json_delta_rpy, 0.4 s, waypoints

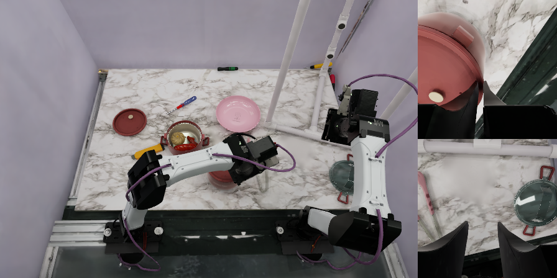R 259 -370 222, 54 -14 -83, -25 -97 1, 39. L 156 -63 119, 15 -22 -96, -92 -39 -6, 7. Camera -169 51 972, 49 -2 -87, -1 -100 1

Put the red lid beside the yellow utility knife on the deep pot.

{"right": {"position": {"x": -1.1, "y": 0.2, "z": -0.3}, "rotation": {"roll": 0.0, "pitch": 0.3, "yaw": -0.3}, "grip": 0.44}, "left": {"position": {"x": 2.0, "y": -2.0, "z": -8.0}, "rotation": {"roll": 0.5, "pitch": -2.9, "yaw": -0.3}, "grip": 0.00}}
